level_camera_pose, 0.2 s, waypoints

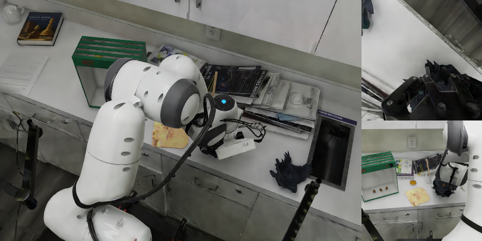R 181 1125 694, 15 98 11, -95 18 -24, 30. Camera 1227, 0 80 60, 100 0 0
R545781424515598511405518476030

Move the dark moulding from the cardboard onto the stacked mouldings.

R545781424516598511405518476044
